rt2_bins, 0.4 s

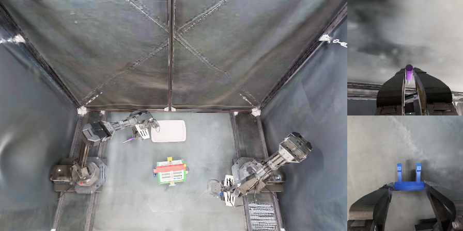R -93 -291 35, 4 24 -97, 99 -11 1, 45. L 228 221 37, -23 43 -87, -88 -47 0, 10. Camera -208 8 1243, 44 -2 -90, 0 -100 3

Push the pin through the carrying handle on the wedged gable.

0 141 151 138 129 134 141 255 129 93 142 111 124 164 255
